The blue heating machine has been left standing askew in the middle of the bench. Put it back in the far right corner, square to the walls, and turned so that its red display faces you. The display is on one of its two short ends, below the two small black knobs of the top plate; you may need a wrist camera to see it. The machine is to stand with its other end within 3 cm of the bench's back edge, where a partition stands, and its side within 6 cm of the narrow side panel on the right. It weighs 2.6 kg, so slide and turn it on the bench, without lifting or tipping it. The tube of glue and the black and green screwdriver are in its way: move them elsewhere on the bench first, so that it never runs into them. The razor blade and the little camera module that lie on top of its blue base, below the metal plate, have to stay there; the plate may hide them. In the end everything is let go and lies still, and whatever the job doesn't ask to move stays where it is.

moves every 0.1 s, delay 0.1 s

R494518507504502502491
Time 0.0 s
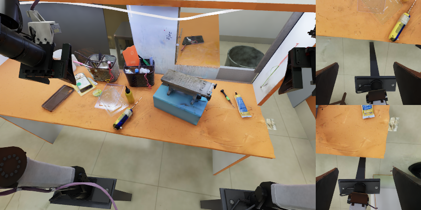C556 R596585318504589544600500491087 L420584333504588546600500492087

R488535513508503505491
R482547526508499504484
R479547537507495502489
R480544549504490498485
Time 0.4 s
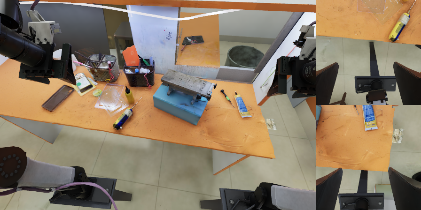C556 R593599329503584554600501492068 L420584333504589546600500492087

R484544553500487495491
R487546557498485492487
R488546556497484489491
R489547554497484487492
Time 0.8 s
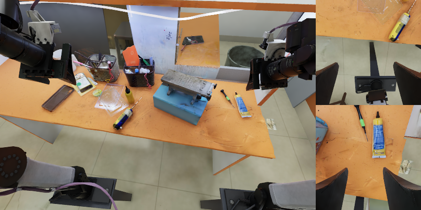C556 R587615348498584555600497507051 L420584333504589546600500492087

R491545555499484485500
R494541550501486485500
R495540543502488486500
R498536528499492489500
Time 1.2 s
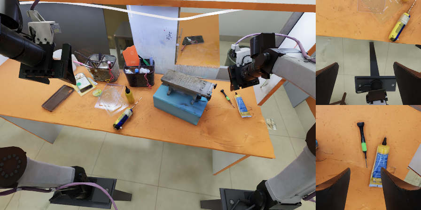C556 R583634363500585552597486522049 L420584333504589546600500492087

R501534515496495492500
R503518509498497495500
R502504509501498497500
R501496508503499498500
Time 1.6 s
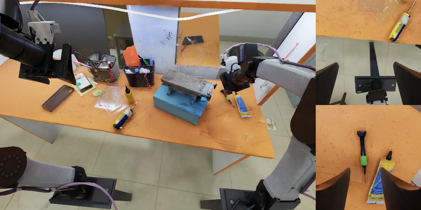C556 R583643365503588547595483526049 L420584333504589546600500492087

R501495508503499498500
R501495507502499498500
R501496507502499498500
R501496507502499498500
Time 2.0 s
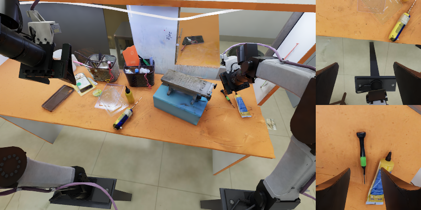C556 R583643366503588548595482527049 L420584333504589546600500492087

R501496507502499498500
R501496507502499498500
R501496507
R500496507
R500497505
R499498503
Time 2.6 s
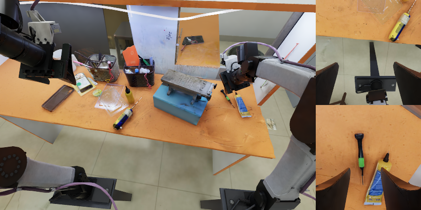C556 R583642367504587549594481527049 L420584333504589546600500492087

R499499502
R498499502
R498499502
R498499502
R499499502
R499499502
R499499502
R499499502
R499499502
R499499502
R499511501498499500500
R499524500494498500500
R499533497492498500500
R499534495491499500500
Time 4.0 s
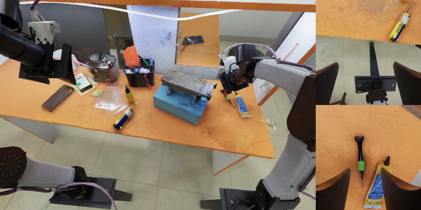C556 R584648367504589545594481529049 L420584333504589546600500492087

R499527494493499500500
R499522495494500501500
R499514496496500501500
R499512496496500501500
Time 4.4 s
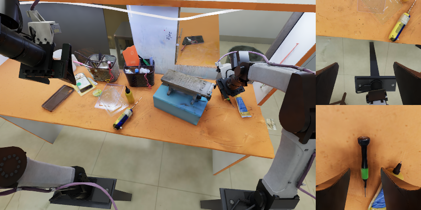C556 R584654366504592540594483530049 L420584333504589546600500492087

R499512495496500501493
R499512494496500501493
R499512493496500501486
R500512493496500500486
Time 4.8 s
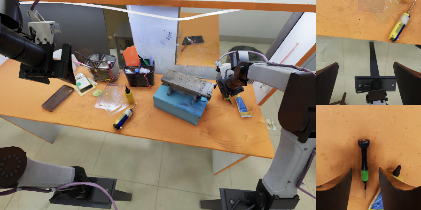C556 R583655367504592540594483530038 L420584333504589546600500492087

R500511493496500500486
R500511493497500500486
R501510493497500500486
R501510493497500500488
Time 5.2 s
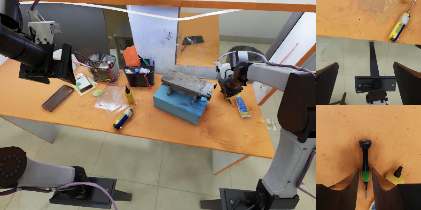C556 R583655367503592540594483531015 L420584333504589546600500492087

R501510492497500500490
R501509492497500500492
R501509492496500500492
R501509492496500500495
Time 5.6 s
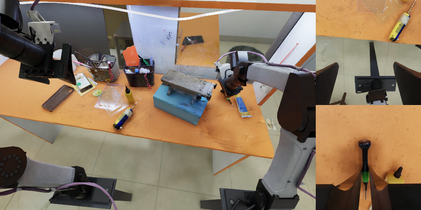C556 R583655367503592540594483531013 L420584333504589546600500492087

R501509492497500500490
R501500494499500500490
R501490496501500500490
R501475499505500500490
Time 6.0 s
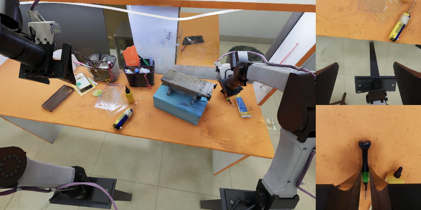C556 R583655367503592540594483531013 L420584333504589546600500492087

R501460502509500500490
R501447503512501501490
R501439503514501501490
R501466499508501500490
R501495495500501500490
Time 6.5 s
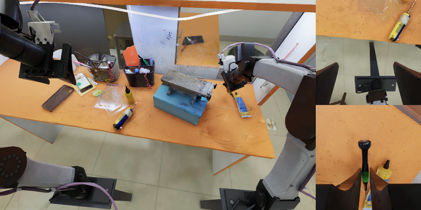C556 R583642369503586551594480529013 L420584333504589546600500492087

R501507493
R501507494
R501507494
R501506494
R501505494
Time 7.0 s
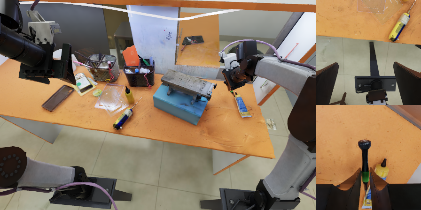C556 R583642369504586550594479528013 L420584333504589546600500492087

R501505494
R501505494
R501505494
R500505494
R500505495
R500504496
R501505496
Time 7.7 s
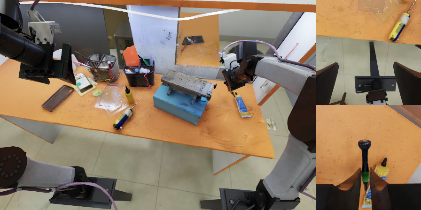C556 R583642369504587550594480529013 L420584333504589546600500492087

R500504496
R500504496
R500504496
R500504496
R500504496
R500504496
R500504496
R500504496
R501501474498500502490
R502498453497499504490
R507490433498495503490
R512475431501491502490
R518478430502487500490
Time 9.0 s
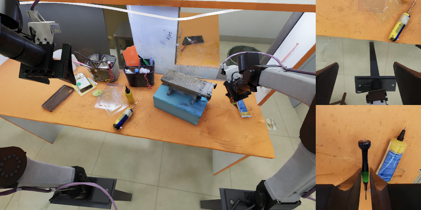C556 R585644348502591542593483532013 L420584333504589546600500492087

R519488428500484498490
R517505428500484497490
R515514432502485497490
R510523451504492500490
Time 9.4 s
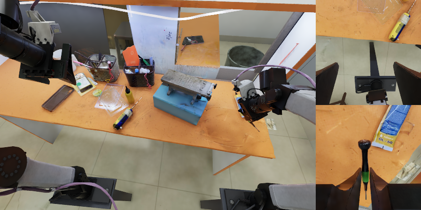C556 R592645322501592540588481543013 L420584333504589546600500492087

R506527468506497502490
R501526482501499504490
R497522486496499504490
R496513495497498504490
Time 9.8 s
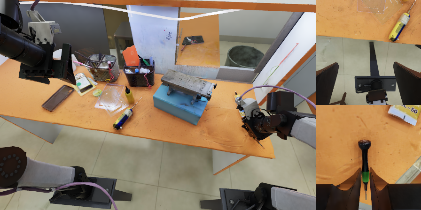C556 R594654314500592540588481544013 L420584333504589546600500492087

R496511496497499504490
R497506497499499503519
R497504498500499503519
R497504498500499503515
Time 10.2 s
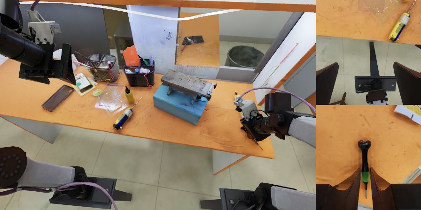C556 R595655314501592539587480545029 L420584333504589546600500492087

R494505495499499504500
R494505495499499504500
R494505495499499504500
R494505495499499504500
R494505495499499504500
R494505495499499505500
R494505495499499504500
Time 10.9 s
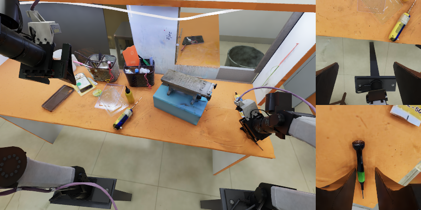C556 R595655314500592539587481545030 L420584333504589546600500492087

R494505495499499504500
R494505495499499504500
R494505495499499504500
R494505495499499504500
R494505495499499503500
R494505495499499503500
R494505495498499503500
R494505495498499503500
R494505495499499503500
R496488501506499502500
R497471507514499500500
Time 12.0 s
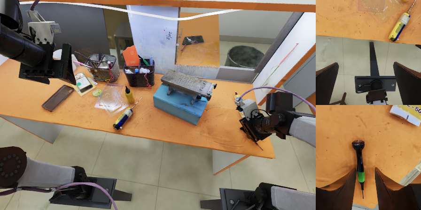C556 R594654314499591541587481545030 L420584333504589546600500492087

R499456519514505502512
R502448531510511504512
R505455554508515507518
R507463574509518508512
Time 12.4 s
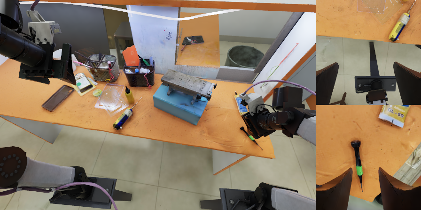C556 R595643321499588548591480537047 L420584333504589546600500492087

R507477579509518509517
R505482581510518510511
R503486574508519510508
R502488567504520511500
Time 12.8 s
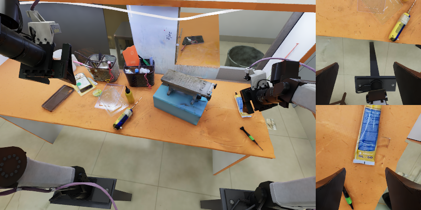C556 R597640345500586552597488520064 L420584333504589546600500492087

R500498544499517509500
R500507523494514507500
R499505509496509504500
R500497509500505501500
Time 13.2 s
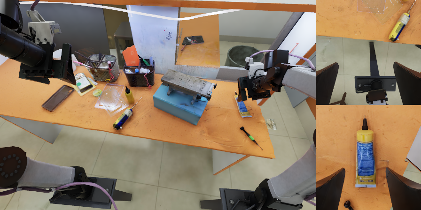C556 R597645354498589545600499506065 L420584333504589546600500492087

R501489510503503499500
R502488510504502498500
R502488510504502498500
R502489509503502498500
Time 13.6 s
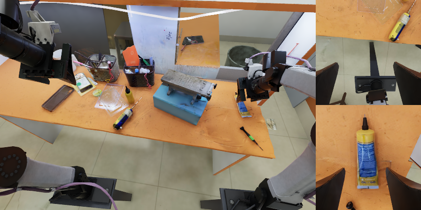C556 R597645354498589545600499505065 L420584333504589546600500492087

R502489509504502498500
R502488510504501498500
R502489509503501498500
R502489509504501498500
R502488510504501498500
R502489509503501498500
R502489509504501498500
R502489510504501498500
R503501516500498498500
R503513523496496499500
R502522519494496499500
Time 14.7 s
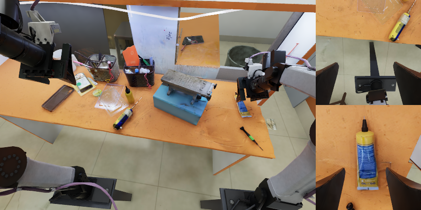C556 R597649356498591541600500506065 L420584333504589546600500492087

R500524510494497500500
R499515506497497500500
R499508508499498499500
R499504508
